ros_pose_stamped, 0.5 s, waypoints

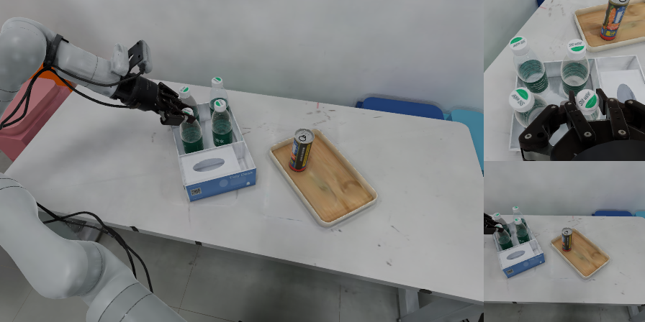R 434 247 181, 56 -46 -69, -63 -78 0, 33. Camera 17 -214 767, 50 35 -80, 56 -83 -1
pose: {position: {x: 0.4340, y: 0.2470, z: 0.1805}, orientation: {x: 0.867, y: -0.306, z: 0.369, w: 0.133}}
gripper: {position: 0.0328}

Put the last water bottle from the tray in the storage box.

pose: {position: {x: 0.4335, y: 0.2474, z: 0.1790}, orientation: {x: 0.869, y: -0.303, z: 0.369, w: 0.131}}
gripper: {position: 0.0662}
